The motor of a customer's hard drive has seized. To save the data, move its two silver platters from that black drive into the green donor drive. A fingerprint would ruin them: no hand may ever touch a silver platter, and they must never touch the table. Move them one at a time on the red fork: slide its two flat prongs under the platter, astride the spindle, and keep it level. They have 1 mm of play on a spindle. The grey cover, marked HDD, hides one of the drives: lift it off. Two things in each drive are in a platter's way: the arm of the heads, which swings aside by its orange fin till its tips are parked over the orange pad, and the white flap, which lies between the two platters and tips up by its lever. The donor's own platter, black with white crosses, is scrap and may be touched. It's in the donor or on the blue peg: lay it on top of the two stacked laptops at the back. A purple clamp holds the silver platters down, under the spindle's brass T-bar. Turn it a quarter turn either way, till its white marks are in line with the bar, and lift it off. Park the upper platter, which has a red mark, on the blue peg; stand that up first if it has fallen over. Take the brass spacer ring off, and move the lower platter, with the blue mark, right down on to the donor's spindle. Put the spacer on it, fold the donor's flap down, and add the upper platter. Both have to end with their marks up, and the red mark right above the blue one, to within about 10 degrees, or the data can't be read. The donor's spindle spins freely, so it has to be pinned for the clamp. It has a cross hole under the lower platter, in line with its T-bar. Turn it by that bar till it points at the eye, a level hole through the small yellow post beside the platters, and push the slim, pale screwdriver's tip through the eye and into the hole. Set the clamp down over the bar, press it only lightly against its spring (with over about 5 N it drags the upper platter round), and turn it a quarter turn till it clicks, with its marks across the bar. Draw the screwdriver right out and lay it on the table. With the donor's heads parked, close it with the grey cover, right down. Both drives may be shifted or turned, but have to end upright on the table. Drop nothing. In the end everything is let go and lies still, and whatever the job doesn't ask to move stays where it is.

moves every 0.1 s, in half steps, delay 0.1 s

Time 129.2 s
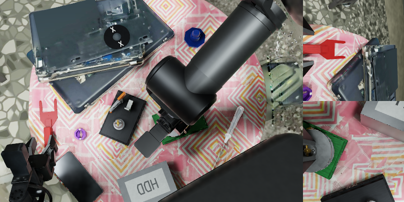C578 R517711278500600500426500568019e562601314 L425711267490565575599500513043e414613170

R499500502500468500490
R499500504500468500490e485480501
R499500504502480501490e496494500
hold
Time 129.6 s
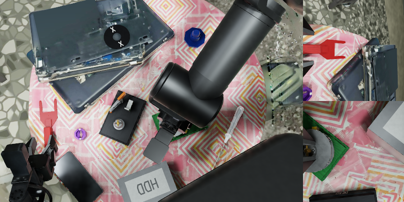C578 R517711278500600499413500550019e559596314 L425711267490565575599500513043e414613170

R497500501502500501514
R497500501502500501511
R498500499500500500508
hold
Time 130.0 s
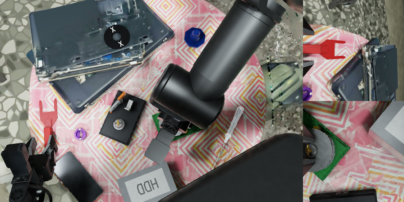C578 R517711278500600500413500549028e559595314 L425711267490565575599500513043e414613170

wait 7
R513470501495500502500
R528440500492500505500
R571456506478498513507
R609486501465496519507
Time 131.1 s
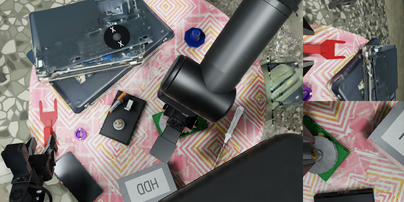C578 R520704277495600493412499548030e568590316 L425711267490565575599500513043e414613170

R639502507464500516509
R632502502464500516506e678478472
R622518506475502510505e640498464
R606530509485506505500
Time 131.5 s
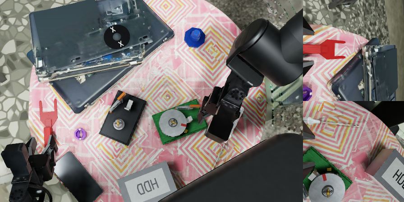C578 R544703276483593467410499544039e599583316 L425711267490565575599500513043e414613170

R591538503493504502500
R584544505
R550528498e538518480
R520510497e525512486
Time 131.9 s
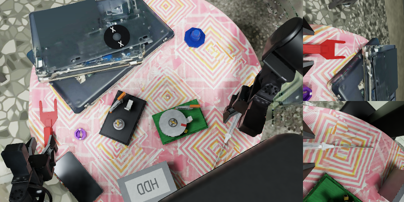C578 R561710277481591463411500546041e612585311 L425711267490565575599500513043e414613170

hold
hold
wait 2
R499530497
R497560492499498502500
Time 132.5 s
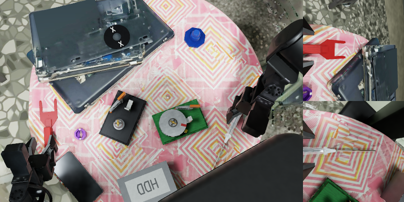C578 R563712277480591463411500546041e614587310 L425711267490565575599500513043e414613170

R502558490
R503542493
R501522496
R501508496
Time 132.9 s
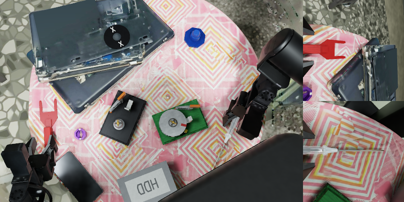C578 R562722276480591463411499546041e608594311 L425711267490565575599500513043e414613170

R501500498500500500466
R498500499500500500466
R498500499500500500478
R498500499500500500492
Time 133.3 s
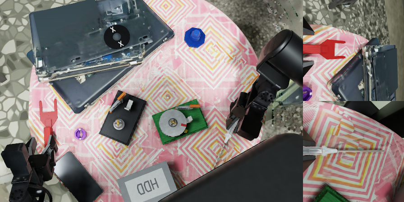C578 R563722276480591463411499546016e608594311 L425711267490565575599500513043e414613170

R500500500500500500492
R500500500500500500492
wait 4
R501470485
R503440471500502500490
R503450460498530499490
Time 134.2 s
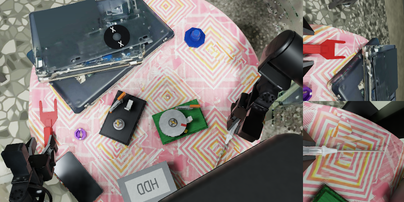C578 R563719274481591463411500546016e611593310 L425711267490565575599500513043e414613170

R503476458500556500490e591504443
R509490454497562501490e592518435
R506494457497564501490
R505498465498562499490
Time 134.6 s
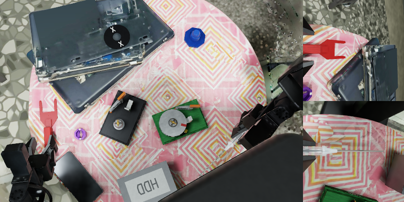C578 R564714267468591474435499576016e626592300 L425711267490565575599500513043e414613170

R504498461497562501490
R506498464497562501490
R509498461496560499490
R506500464498562499490
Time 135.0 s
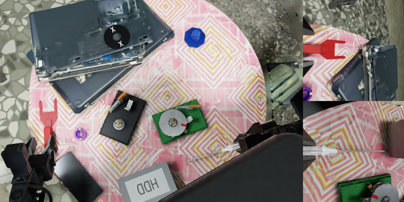C578 R564714261459591492477498597016e633596293 L425711267490565575599500513043e414613170

R506500462497562501490
R508502458496560500490e504536478
R510504459496560499490e500544478
R508518462498554499490
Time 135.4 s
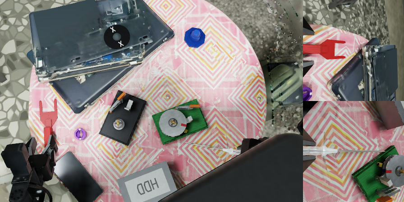C578 R565713256459590512524498597016e634603289 L425711267490565575599500513043e414613170

R508534462497546501490
R506526474497524501490
R504510484
hold
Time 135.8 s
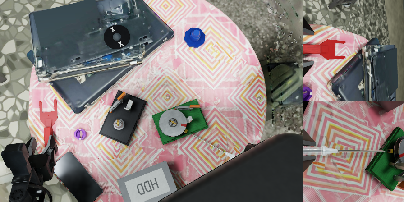C578 R566718251463590522549499587016e631612287 L425711267490565575599500513043e414613170

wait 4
R497498501
R493498502
R490500505
R486500509
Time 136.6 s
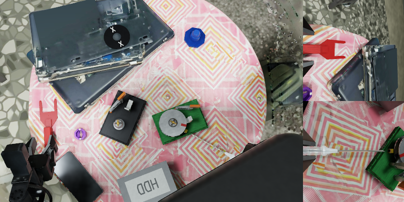C578 R566718251463591521549499587016e631612287 L425711267490565575599500513043e414613170

R486498509
R484498509
R484498507
R486498508
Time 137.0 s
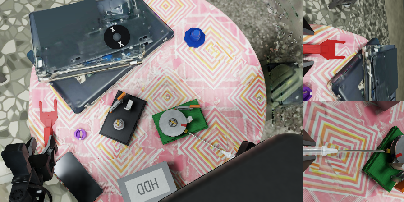C578 R564718252463591521549499587016e630613288 L425711267490565575599500513043e414613170

R486498508
R489498506
R492498505
R497498503
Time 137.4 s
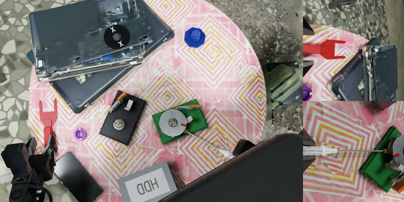C578 R562718253464591521549499587016e629613289 L425711267490565575599500513043e414613170

R497498503
R497498503
R497498503
R497498503
R497498501
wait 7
R489498506498500499506
R478498513
R475500516
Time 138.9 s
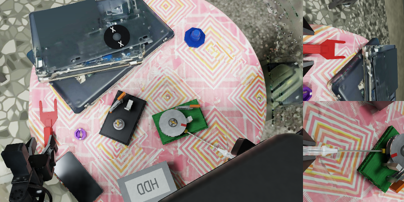C578 R560717254464591521549500587016e628613289 L425711267490565575599500513043e414613170

R477500515
R481502510
R484502509
R486502508
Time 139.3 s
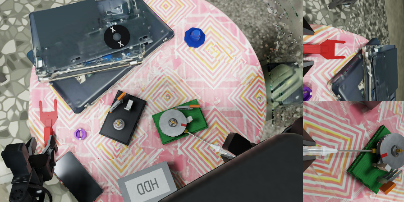C578 R555717257463591521549500587016e626614291 L425711267490565575599500513044e414613170

R488502508
R494502504
hold
hold
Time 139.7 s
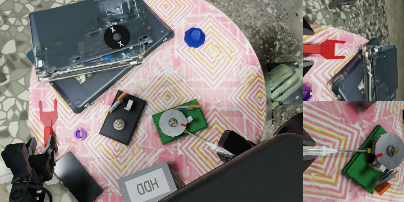C578 R553717258463591521549500587016e625615292 L425711267490565575599500513044e413613170

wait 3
L526500506490522505500
L549498512478546507500
L553488525476552508505
L550486526477552508505
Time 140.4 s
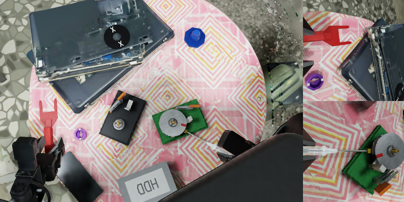C578 R553717258463591521549500587016e625615292 L432713267504574567600503490044e412611172

L554486527478554507506
L556488528477552508500
L556488528477552508505
L558488527476554506500
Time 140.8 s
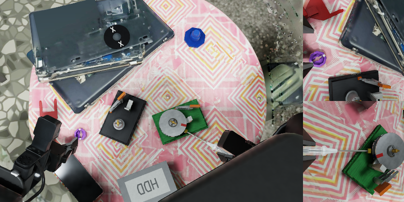C578 R553717258463591521549500587016e625615292 L443712269522586545588503452050e411612180

L532490523488530504500
L511492517499506502500
hold
hold
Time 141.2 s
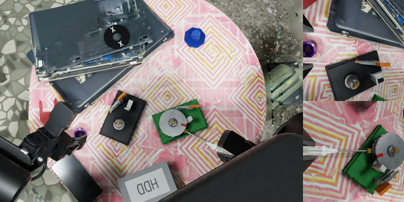C578 R553717258463591521549500587016e625615292 L448711272527590534578500437053e411615187

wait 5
L501528498
L501556496
L501556492
L500540494
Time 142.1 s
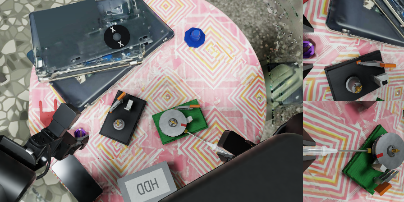C578 R553717258463591521549500587016e625615292 L449717272527590534577500437053e412618189

L498518499
L499508497
L499502497501502498470
L499502497501502498470
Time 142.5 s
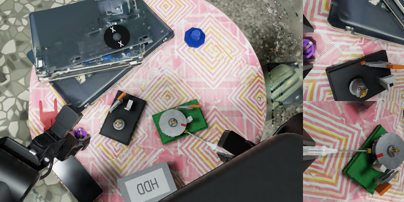C578 R553717258463591521549500587016e625615292 L449720272528590534577500437048e413620189

L497504497500500500479
L495504496499498502491
L496504494499498502491
L498504495499500502491
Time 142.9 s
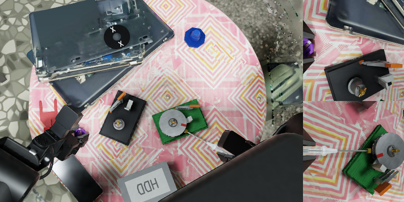C578 R553717258463591521549500587016e625615292 L449720273528590535577500436033e413620189

L496504494
L496504494
L498504495
L498504495
L498504495
L496504494
L496504494
L498504495
L498504495
L498504495
L498504495
L498504495
L498504495
L518472498
L540438501
L573412515
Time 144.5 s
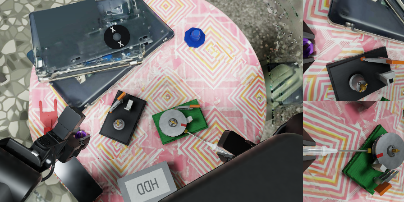C578 R553717258463591521549500587016e625615292 L452717271527591533577500437033e413620189

L590410522
L603428523503480497490
L603444523505456498490
L594472513503444497490e578600498
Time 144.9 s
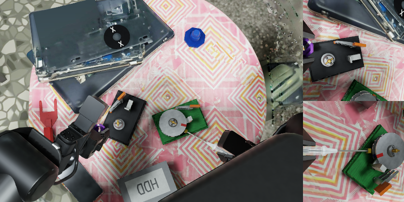C578 R553717258463591521549500587016e625615292 L469703274522590537584501446033e416624192

L581488512501436496490e601610483
L577498506500432496490
L573502505500432496490
L585506503500436494490
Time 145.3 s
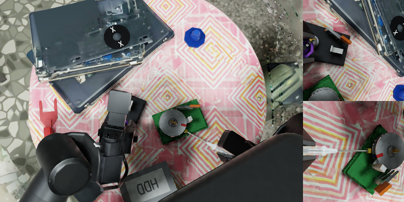C578 R553717258463591521549500587016e625615292 L484700277502589545599503489033e436643191

L593508504500438496490e656566479
L604514504498460495490e643548491
L604518504498478495490
L591518507499492497490
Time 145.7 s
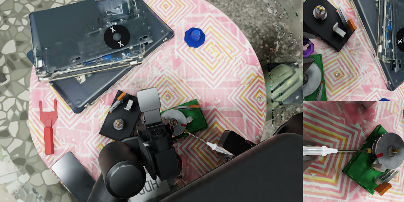C578 R553717258463591521549500587016e625615292 L503701278487589543597502526033e462655188

L597518505
L554510504
L520502499
hold
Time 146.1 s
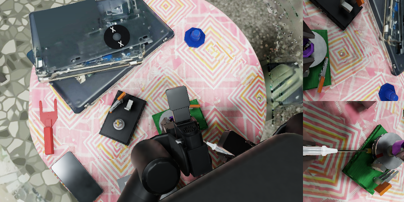C578 R553717258463591521549500587016e625615292 L517704279487590543596501527033e473657191

hold
L499504504500498500504
L499508504
L500508504
L500508504
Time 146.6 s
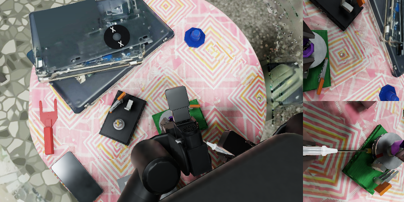C578 R553717258463591521549500587016e625615292 L517705279487590542596501527033e473657191

L500504504
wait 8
L501500503
hold
L502502501
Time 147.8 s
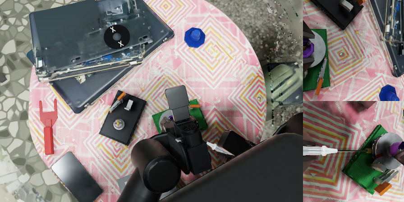C578 R553717258463591521549500587016e625615292 L517705280487590542596501527033e474657192

L500504500
L500506500
L500506500
L499506497
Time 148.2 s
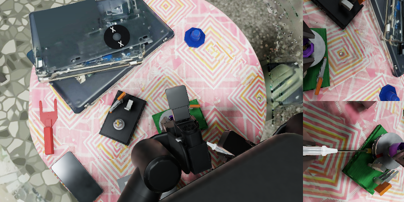C578 R553717258463591521549500587016e625615292 L517706280487589543596501527033e474657192

L499508497
L498508499
L499506497
L499506497
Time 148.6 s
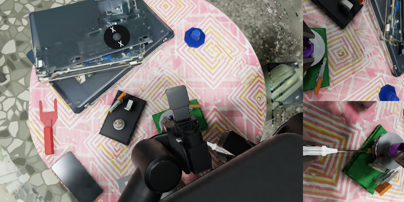C578 R553717258463591521549500587016e625615292 L517706281487589543596501528033e474657192

L499506497
L499506497
L499506497
L499506497
L499506497
L499506497
L499506497
L499506497
L499506497
L500506496
L500504496
L499502497
L499500497
L497498497
L497498497
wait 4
